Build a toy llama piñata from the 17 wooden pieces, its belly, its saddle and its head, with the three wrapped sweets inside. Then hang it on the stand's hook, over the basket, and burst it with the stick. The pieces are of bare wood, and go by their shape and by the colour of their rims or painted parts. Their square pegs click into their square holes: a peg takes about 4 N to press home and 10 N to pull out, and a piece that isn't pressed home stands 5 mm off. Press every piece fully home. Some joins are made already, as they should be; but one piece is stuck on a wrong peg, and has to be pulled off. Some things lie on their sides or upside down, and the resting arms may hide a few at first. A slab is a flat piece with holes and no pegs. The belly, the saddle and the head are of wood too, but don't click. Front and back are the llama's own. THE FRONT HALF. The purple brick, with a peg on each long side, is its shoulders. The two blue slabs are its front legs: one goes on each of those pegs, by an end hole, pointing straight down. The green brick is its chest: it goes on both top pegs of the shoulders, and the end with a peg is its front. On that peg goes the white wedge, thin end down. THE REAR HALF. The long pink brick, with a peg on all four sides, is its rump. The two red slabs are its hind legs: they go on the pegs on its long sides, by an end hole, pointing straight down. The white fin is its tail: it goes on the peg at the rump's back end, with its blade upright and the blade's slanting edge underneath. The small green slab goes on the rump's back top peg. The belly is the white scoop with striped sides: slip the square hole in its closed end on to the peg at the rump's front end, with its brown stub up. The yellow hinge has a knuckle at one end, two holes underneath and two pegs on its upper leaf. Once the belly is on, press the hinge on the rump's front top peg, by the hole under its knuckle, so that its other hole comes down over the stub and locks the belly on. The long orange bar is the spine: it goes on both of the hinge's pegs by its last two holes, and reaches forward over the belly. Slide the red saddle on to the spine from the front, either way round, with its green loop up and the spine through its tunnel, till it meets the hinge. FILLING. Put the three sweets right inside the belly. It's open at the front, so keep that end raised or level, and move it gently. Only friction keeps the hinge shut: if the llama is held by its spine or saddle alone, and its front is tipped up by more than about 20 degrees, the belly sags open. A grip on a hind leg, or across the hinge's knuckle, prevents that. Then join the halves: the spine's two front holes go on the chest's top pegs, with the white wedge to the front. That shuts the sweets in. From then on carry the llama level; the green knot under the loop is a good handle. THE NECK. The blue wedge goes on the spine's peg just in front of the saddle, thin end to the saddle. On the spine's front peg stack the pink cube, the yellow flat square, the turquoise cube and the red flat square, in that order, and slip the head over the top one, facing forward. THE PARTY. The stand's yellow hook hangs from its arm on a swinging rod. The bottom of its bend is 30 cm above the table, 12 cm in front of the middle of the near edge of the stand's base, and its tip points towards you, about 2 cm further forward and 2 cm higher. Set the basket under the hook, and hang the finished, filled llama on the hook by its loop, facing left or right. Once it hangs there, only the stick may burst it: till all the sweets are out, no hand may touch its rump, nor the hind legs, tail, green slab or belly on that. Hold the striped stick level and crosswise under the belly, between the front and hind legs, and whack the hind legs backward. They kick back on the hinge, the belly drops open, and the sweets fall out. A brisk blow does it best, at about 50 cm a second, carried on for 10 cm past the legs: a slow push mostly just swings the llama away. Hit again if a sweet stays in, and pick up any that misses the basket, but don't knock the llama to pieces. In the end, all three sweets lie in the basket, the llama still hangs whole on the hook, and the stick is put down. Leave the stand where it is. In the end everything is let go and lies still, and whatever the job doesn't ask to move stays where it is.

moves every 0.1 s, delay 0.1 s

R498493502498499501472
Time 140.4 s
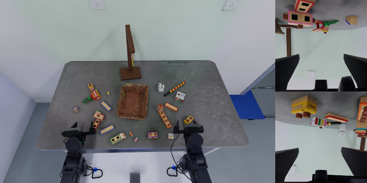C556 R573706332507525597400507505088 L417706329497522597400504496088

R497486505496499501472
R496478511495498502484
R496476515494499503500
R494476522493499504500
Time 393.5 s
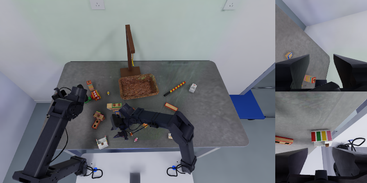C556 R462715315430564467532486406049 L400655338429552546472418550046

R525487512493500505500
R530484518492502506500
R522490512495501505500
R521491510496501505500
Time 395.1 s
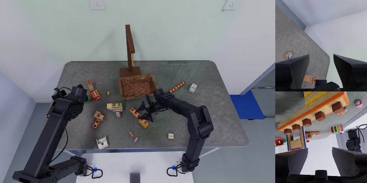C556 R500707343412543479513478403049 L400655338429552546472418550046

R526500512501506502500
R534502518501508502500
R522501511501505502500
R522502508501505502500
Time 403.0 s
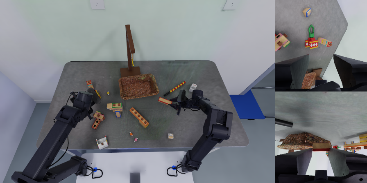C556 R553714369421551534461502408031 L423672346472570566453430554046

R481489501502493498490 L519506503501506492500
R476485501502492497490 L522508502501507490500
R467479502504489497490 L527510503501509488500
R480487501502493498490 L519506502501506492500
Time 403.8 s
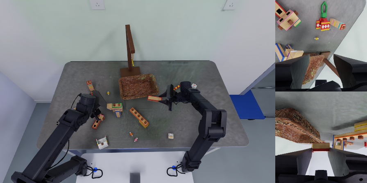C556 R534703368418553520483510402031 L436678348497571570448439560046

R481490496502494498490 L519504500501507492500
R475489494503492498490 L523505498501508491500
R466484491504489498490 L528506497500510489500
R479490495503493498490 L519503498500507492500
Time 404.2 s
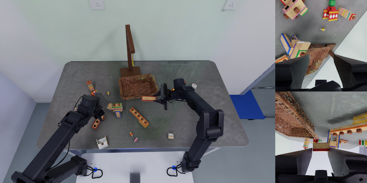C556 R523698366417554513494514401031 L442680348510570570448444564046

R481493494503494498490 L519502497500507492500
R475492491503492498490 L522503496501508491500
R466488487504489498490 L527504495500510489500
R479492492503493499490 L519502497500507492500
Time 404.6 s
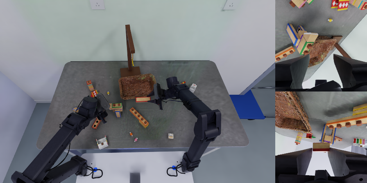C556 R514694362417555506505519402031 L449682347522569569448448568046

R481495491503494499490 L519501495500507492500
R476494489503492498490 L522502493501509491500
R466491484505489498490 L526502491500511490500
R479495490503493499490 L518500495500507493500
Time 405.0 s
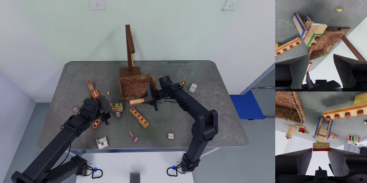C556 R504691358417556499516523404031 L455683345535566567449453572046

R482496490503493499490 L517500494500507493500
R477495487504492499490 L520501491500509491500
R471493482504490499490 L523501489500511490500
R480495488503493499490 L517499492500508493500
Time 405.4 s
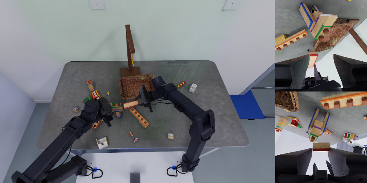C556 R495689352418557493527527407031 L461684343546562563452458577046

R486497491503495499490 L514498493500507494500
R487497491503496499490 L513499492500506494500
R486496490503495500490 L513500492500506495500
R489496493502496500490 L511499493500506496500
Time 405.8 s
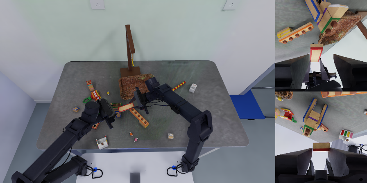C556 R488688347420558488534529411031 L466684341555558560455461580046

R492497495502497500490 L509499494500505496500
R493499496 L508500495499505496500
R494499496501498499490 L507500495499504497500
R494498497501498500490 L507500496500504497500
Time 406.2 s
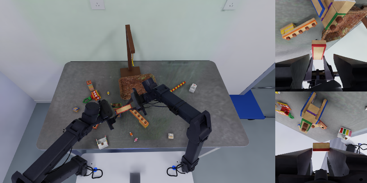C556 R485687344420559486538531413031 L468684339559556557457462582046

R494498497501498500490 L507501496500503498500
R494498497502498500490 L507500495500504497500
R496499498 L505499496500503498500
L504499497
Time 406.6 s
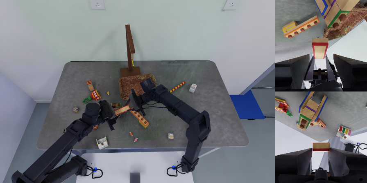C556 R483687342421559485540532414031 L469684338562555556458463583046

L503499498
R500499502 L502499499
R500499502 L502499499
L502500499
L503500498
L503499498
L502499499
L502500499
L502500499
L502500499
L502499499
L503499498
L503500498
L502500499
L502499499
L502499499
L507504503
L512507507501503500500
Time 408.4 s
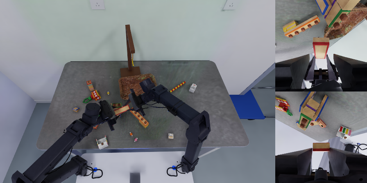C556 R483686342421559485540533414031 L470684338562555556458463583046

L510505505501503500500
L508505505
L508505505
L509506505
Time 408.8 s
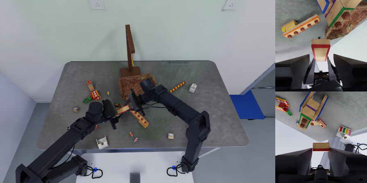C556 R483686342421559485540533414031 L473686341563555555460463584046

L508505504
L507504504
L506504504
L505503503
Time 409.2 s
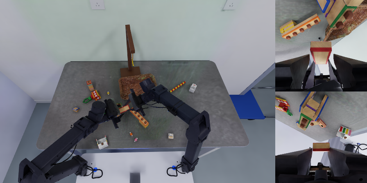C556 R483686342421559485540533414031 L475688343563555554460463584046

L505503502
L505503502
L504502501500501499460
L502501500500501499460
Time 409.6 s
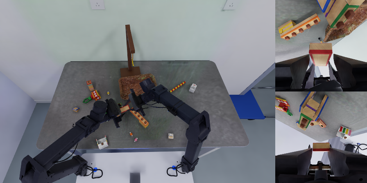C556 R483686342421559485540533414031 L476689344563555555460463584039

L502501500500501500469
L501501500500500500470
L501501500500500500470
L501501499500501500470
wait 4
R500500499499500500516
R500500499499500500516
